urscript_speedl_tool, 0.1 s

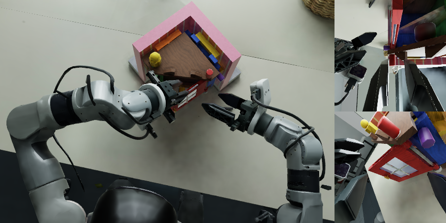R 107 777 227, -81 27 52, 53 72 45, 82. L 31 729 241, 61 66 45, -58 -2 81, 19. Camera 936, 0 97 25, 100 0 0

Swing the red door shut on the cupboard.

speedl(in_tool([0.000, 0.000, 0.000, 0.00, 0.00, 0.00]), a=5) # right
rq_move(1) # right
speedl(in_tool([0.012, 0.016, -0.002, -0.04, -0.02, 0.04]), a=5) # left
rq_move(203) # left
